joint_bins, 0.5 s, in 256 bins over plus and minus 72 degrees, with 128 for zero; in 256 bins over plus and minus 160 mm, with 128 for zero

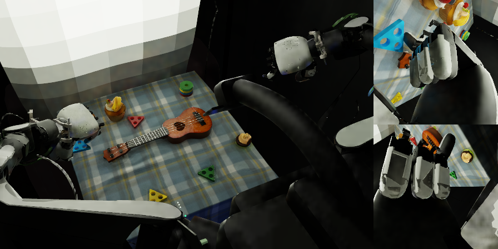R joints -27 -27 75 -90 62 -16, 414 -367 153, 1 0 -100, -45 -90 -1, 57, tips 40 116 72, 44 37 85, 26 79 3, 39 82 -12, 57 74 -22. L joints 37 -58 88 70 -45 21, 502 236 45, 0 -1 -100, 46 -89 1, 45, tips 23 -107 82, 23 -41 88, 19 -76 14, 35 -75 4, 52 -75 -7. Camera -245 248 857, 62 -29 -73, -42 -91 0

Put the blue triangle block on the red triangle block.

128 128 128 128 128 128 166 128 128 128 128 128 128 128 128 128 128 128 128 128 128 128 109 115 131 154 131 109 100 128 128 128 128 128 128 128 128 128 128 128 128 128 128 128
